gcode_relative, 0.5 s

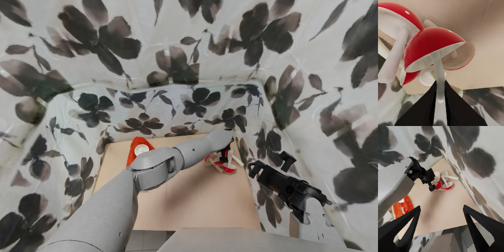R 318 -224 392, 57 8 -82, -39 -85 -36, 89. L 527 -123 111, 6 7 -100, -5 100 6, 15. Base. Head 0 58. Camera 162 59 978, 54 0 -84, 0 -100 0

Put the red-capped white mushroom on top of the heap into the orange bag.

T1 G91 G1 X0.0 Y0.0 Z0.0 A0.0 B0.0 C0.0 S89.0
T2 G91 G1 X-8.0 Y42.1 Z46.1 A0.4 B0.2 C0.3 S0.0
